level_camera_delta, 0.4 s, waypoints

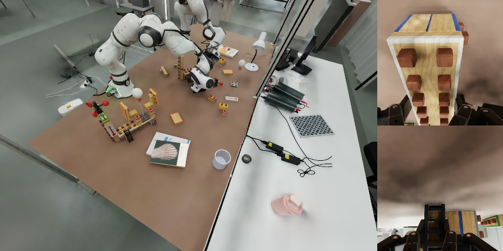R 70 824 1136, -34 50 80, -92 0 -39, 32. L 140 787 1238, -45 87 -21, 41 -1 -91, 64. Camera 860, 5 80 60, 100 -6 0

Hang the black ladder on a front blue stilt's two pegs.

R498502503499500500468 L500500500500500500460
